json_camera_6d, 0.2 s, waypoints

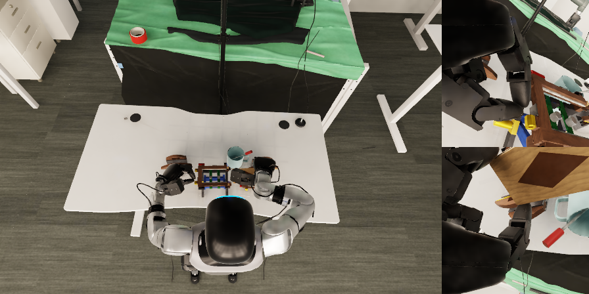R 149 117 1093, -2 49 87, -4 -87 49, 61, tips 0 45 133, -3 119 128, -44 44 62. L -118 135 1090, 72 36 59, -33 93 -15, 0, tips 19 -79 124, 19 -81 127, -33 -36 59. Camera 1129, 2 -50 -87
{"right": {"position": [0.149, 0.117, 1.093], "rotation": [-0.999, 0.025, -0.035, -0.039, -0.871, 0.490], "gripper": 0.061, "thumb": [0.000, 0.045, 0.133], "index": [-0.003, 0.119, 0.128], "middle": [-0.044, 0.044, 0.062]}, "left": {"position": [-0.118, 0.135, 1.090], "rotation": [0.604, 0.085, -0.792, -0.333, 0.930, -0.155], "gripper": 0.000, "thumb": [0.019, -0.079, 0.124], "index": [0.019, -0.081, 0.127], "middle": [-0.033, -0.036, 0.059]}}

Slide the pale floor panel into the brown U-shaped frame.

{"right": {"position": [0.146, 0.116, 1.093], "rotation": [-0.999, 0.023, -0.036, -0.037, -0.873, 0.487], "gripper": 0.017, "thumb": [0.000, 0.045, 0.133], "index": [-0.003, 0.119, 0.128], "middle": [-0.044, 0.044, 0.062]}, "left": {"position": [-0.119, 0.135, 1.090], "rotation": [0.604, 0.085, -0.793, -0.333, 0.930, -0.154], "gripper": 0.000, "thumb": [0.019, -0.080, 0.124], "index": [0.019, -0.081, 0.127], "middle": [-0.033, -0.036, 0.059]}}
